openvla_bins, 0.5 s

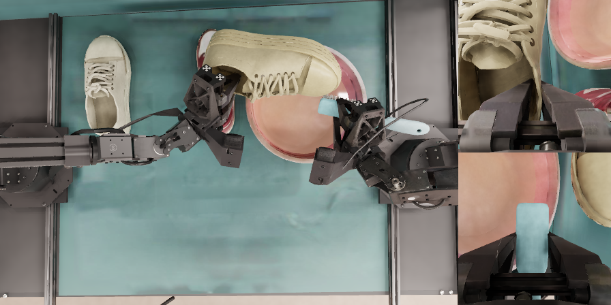R 222 -86 689, -26 -70 66, -2 -68 -73, 30. L 13 -139 657, 65 -63 43, -5 52 85, 3. Camera 854, 0 -3 -100

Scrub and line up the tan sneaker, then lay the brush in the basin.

129 100 140 62 128 148 0 109 163 145 104 111 134 0
